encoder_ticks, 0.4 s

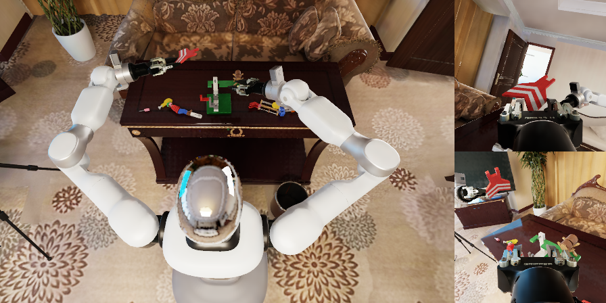R joints 43 37 -73 92 103 -26 -13, 637 -43 236, 51 75 -41, 77 -62 -17, 53. L joints -31 -38 63 -55 -102 16 69, 662 188 330, 29 -95 6, -92 -26 31, 48. Camera -162 -37 1054, 49 1 -87, 3 -100 1
2539,2470,1218,3097,3225,1755,1898,53,1696,1611,2769,1425,887,2229,2827,48

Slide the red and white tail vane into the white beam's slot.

2521,2506,1219,3045,3177,1874,1786,52,1692,1602,2764,1431,883,2234,2832,5
